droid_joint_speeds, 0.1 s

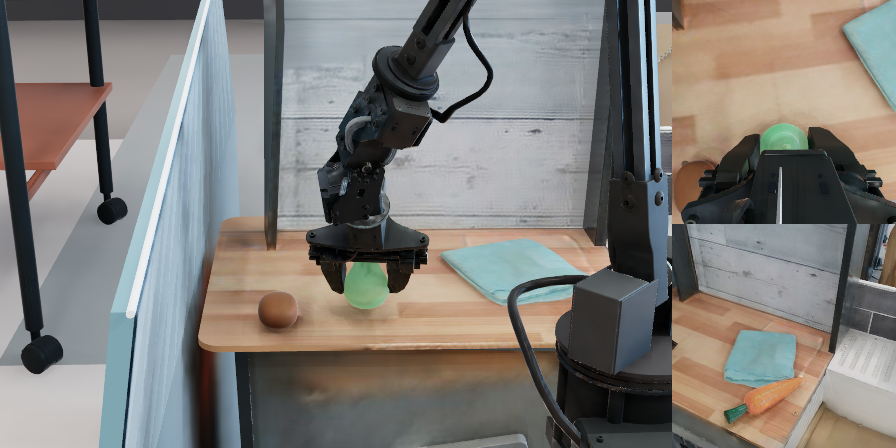R joints 43 9 46 -59 30 104, 248 149 35, 50 -10 -86, -16 -99 2, 37. Camera -548 205 403, 93 -3 -37, -4 -100 0

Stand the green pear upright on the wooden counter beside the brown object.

[0.03, 0.26, -0.55, 0.26, 0.15, -0.27, 0.44]
